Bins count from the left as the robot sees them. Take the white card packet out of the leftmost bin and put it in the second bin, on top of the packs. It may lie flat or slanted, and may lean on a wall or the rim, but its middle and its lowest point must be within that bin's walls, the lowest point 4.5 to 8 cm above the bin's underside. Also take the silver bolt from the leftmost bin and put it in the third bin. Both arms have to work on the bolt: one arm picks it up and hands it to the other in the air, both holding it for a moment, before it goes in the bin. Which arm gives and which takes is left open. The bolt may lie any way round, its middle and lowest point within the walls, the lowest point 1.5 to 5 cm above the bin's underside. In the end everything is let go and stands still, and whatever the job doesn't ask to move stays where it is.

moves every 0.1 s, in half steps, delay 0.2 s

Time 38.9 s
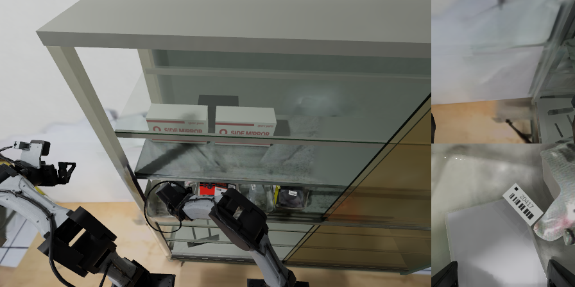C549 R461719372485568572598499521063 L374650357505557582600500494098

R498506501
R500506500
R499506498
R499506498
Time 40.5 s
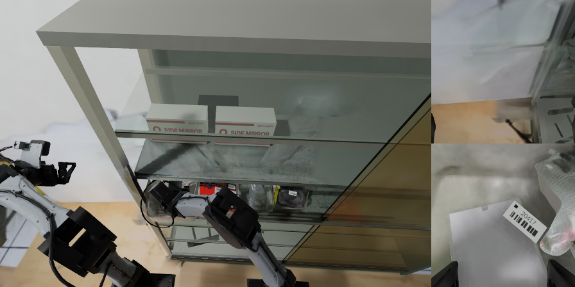C549 R460718375495566575600501506063 L374650357505557582600500494098

R521504481496524495514
R519504482497514493509
R515500483498508494500
R514498486498506494500
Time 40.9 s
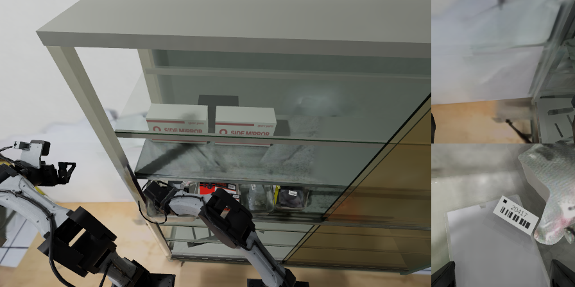C549 R460719375505568573600502492070 L374650357505557582600500494098

R510498488498504494500
R510498488500504496500
R510498488
R509498490
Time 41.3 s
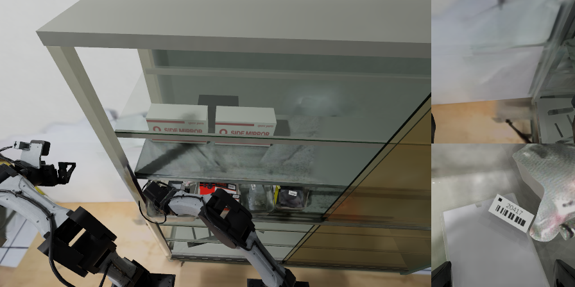C549 R461719374506568573599502490072 L374650357505557582600500494098

R508498488
R513508489500496494500
R515518490497490493500
R518524491497486493500
R515524488495486493500
R513524489493478494500
R513522489493468492500
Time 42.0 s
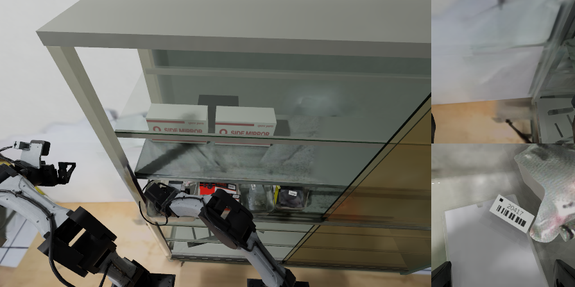C549 R461719374504566575600502493072 L374650357505557582600500494098

R510516488492464495500
R508508488492464495500
R506504489492474495495
R506500487492484495495
